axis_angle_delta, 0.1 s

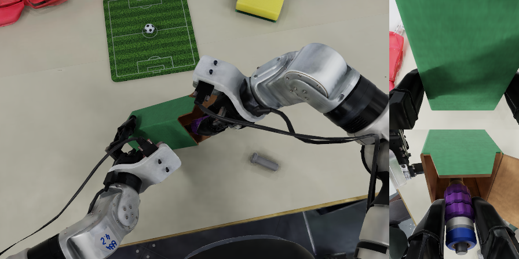R 305 -31 135, 7 60 -79, 80 -51 -31, 26. L 329 74 71, 84 -33 -44, -55 -43 -72, 64. Camera 103 28 672, 34 -7 -94, -20 -98 0

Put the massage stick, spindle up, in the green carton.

right position: 0.2 0.5 -0.5; rotation: -0.06 -0.46 -0.89 0.4; gripper: 0.1
left rotation: -0.45 0.89 0.02 0.1; gripper: 2.3
